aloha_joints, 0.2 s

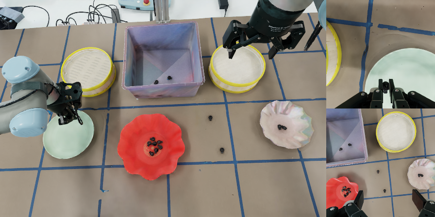R joints 93 -91 88 -93 -90 7, 505 -217 368, 8 0 -100, -9 -100 -1, 89. L joints -77 -103 -121 -46 90 95, 499 352 64, 0 0 -100, -99 -14 0, 14. Camera 187 -18 791, 41 3 -91, -3 -100 -5
[-1.338, -1.793, -2.104, -0.803, 1.579, 1.662, 0.16, 1.615, -1.588, 1.541, -1.616, -1.567, 0.124, 1.00]

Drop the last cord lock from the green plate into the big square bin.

[-1.452, -1.787, -1.951, -0.962, 1.580, 1.548, 0.00, 1.615, -1.588, 1.541, -1.616, -1.567, 0.124, 1.00]
